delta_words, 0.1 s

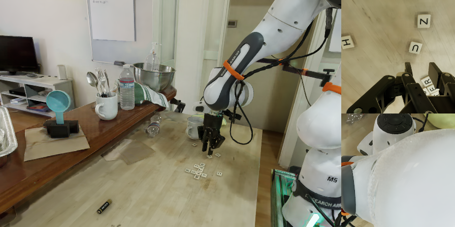R 177 475 763, -6 100 -6, 57 -1 -82, 32. Camera 518, 2 38 92, 100 -5 0

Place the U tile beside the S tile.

R right 10 down 7 away 10 tipaway 3 cw 7 tipright 3 close 1
